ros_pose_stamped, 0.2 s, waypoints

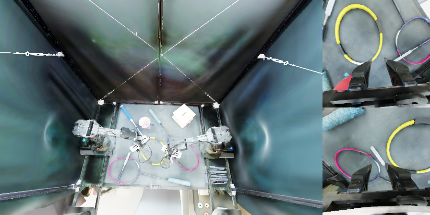R -83 -118 87, -16 -5 -99, 42 90 -11, 40. L -36 131 101, -20 -13 -97, -68 73 4, 33. Camera -234 -14 1242, 45 -1 -89, 2 -100 2
right_pose: {position: {x: -0.0835, y: -0.1176, z: 0.0872}, orientation: {x: -0.220, y: -0.972, z: 0.041, w: 0.074}}
right_gripper: {position: 0.0397}
left_pose: {position: {x: -0.0363, y: 0.1309, z: 0.1013}, orientation: {x: 0.365, y: -0.923, z: 0.022, w: 0.117}}
left_gripper: {position: 0.0325}

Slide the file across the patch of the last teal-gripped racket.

right_pose: {position: {x: -0.0346, y: -0.1077, z: 0.0897}, orientation: {x: -0.109, y: -0.981, z: 0.051, w: 0.153}}
right_gripper: {position: 0.0384}
left_pose: {position: {x: -0.0288, y: 0.1230, z: 0.1032}, orientation: {x: 0.317, y: -0.937, z: 0.048, w: 0.140}}
left_gripper: {position: 0.0320}
